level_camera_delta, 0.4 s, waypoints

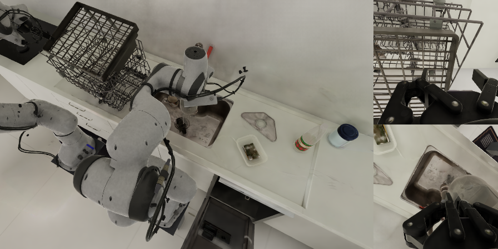R 45 803 590, 5 99 13, -100 6 -7, 10. L -765 732 982, 22 87 44, -88 -2 47, 89. Camera 1370, 0 86 51, 100 0 0

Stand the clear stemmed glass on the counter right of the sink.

R675509535494502502490
